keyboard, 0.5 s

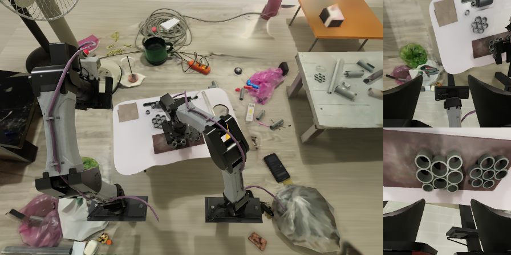R -21 868 410, 0 100 8, 95 -3 31, 87. L -303 605 418, 1 87 49, 100 -1 -1, 87. Camera 915, 2 87 49, 100 -2 0

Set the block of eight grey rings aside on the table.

R> w1
